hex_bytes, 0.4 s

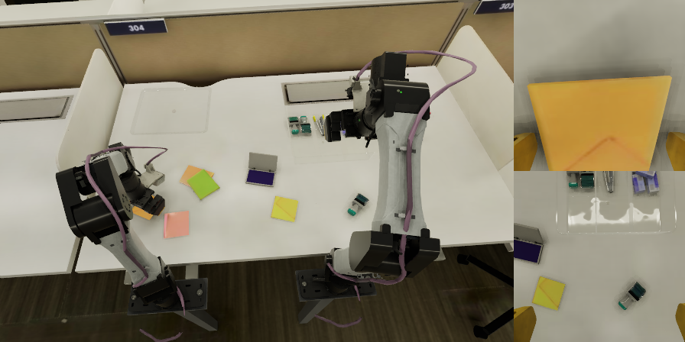R 221 552 465, -3 88 48, 100 -1 8, 94. L -379 855 423, 0 100 -1, 90 -1 -44, 85. Camera 870, -2 84 54, 100 2 0

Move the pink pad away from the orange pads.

8008008008008008000007C1AAB5AB81B82B33B013
